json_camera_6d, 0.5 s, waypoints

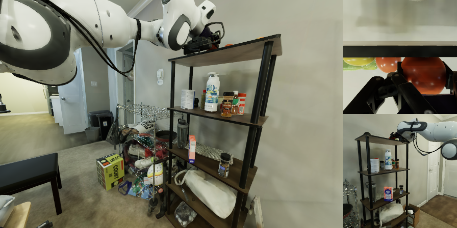R 223 -362 616, 67 8 74, -73 -16 67, 53. Camera 124, 5 -98 -20
{"arm": {"position": [0.223, -0.362, 0.616], "rotation": [-0.167, 0.985, 0.049, -0.727, -0.157, 0.669], "gripper": 0.053}}

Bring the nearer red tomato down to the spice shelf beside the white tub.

{"arm": {"position": [0.219, -0.381, 0.609], "rotation": [-0.170, 0.984, 0.060, -0.721, -0.166, 0.673], "gripper": 0.013}}
